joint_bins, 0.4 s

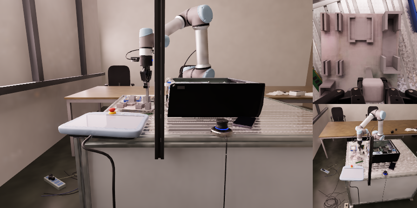R joints 37 -80 108 -120 -89 -125, 427 -333 137, 0 0 -100, -95 31 0, 32. Camera 1559 -277 255, -98 0 -20, 0 100 0

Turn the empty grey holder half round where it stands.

132 133 121 130 127 194 1
